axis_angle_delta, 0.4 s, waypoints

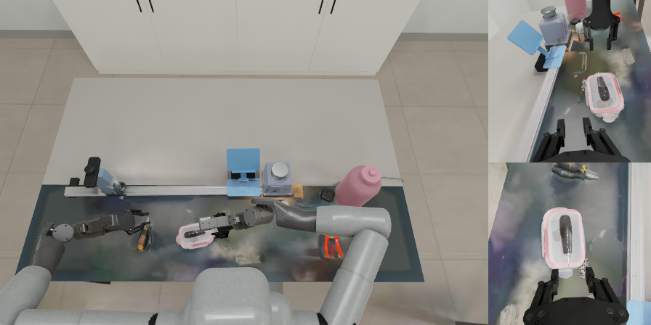R 314 95 150, 3 62 -78, 97 17 17, 38. L 337 333 193, 29 -86 -41, -95 -24 -18, 26. Camera 68 -9 1262, 42 -1 -91, 0 -100 1

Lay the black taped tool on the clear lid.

done
